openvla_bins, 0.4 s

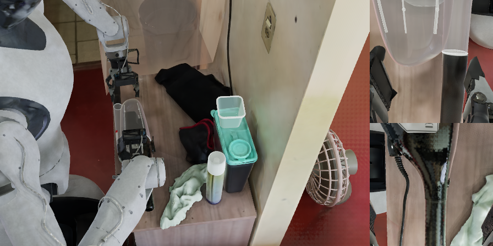R -127 141 1340, -10 6 99, 99 -11 11, 119. L -212 -90 1562, 13 92 36, -98 17 -9, 78. Camera 1257, 0 -62 -79

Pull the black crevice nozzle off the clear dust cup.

118 88 134 130 129 128 255 118 107 135 95 132 127 116
